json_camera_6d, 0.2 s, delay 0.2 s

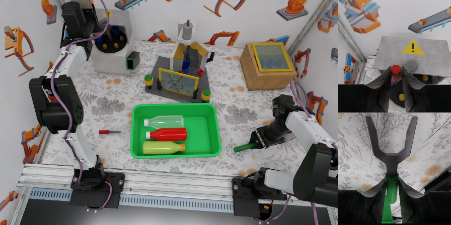R 344 132 840, -2 48 87, 27 85 -46, 20. L -307 -386 841, -2 -81 59, 100 -1 2, 17. Camera 850, 1 -47 -88
{"right": {"position": [0.344, 0.132, 0.840], "rotation": [0.964, -0.224, 0.144, 0.266, 0.845, -0.464], "gripper": 0.020}, "left": {"position": [-0.307, -0.386, 0.841], "rotation": [0.011, -0.589, -0.808, 1.000, -0.013, 0.023], "gripper": 0.017}}

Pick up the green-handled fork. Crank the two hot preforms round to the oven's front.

{"right": {"position": [0.317, 0.098, 0.787], "rotation": [0.952, -0.236, 0.195, 0.299, 0.852, -0.429], "gripper": 0.005}, "left": {"position": [-0.288, -0.368, 0.828], "rotation": [0.007, -0.603, -0.798, 1.000, -0.013, 0.018], "gripper": 0.002}}
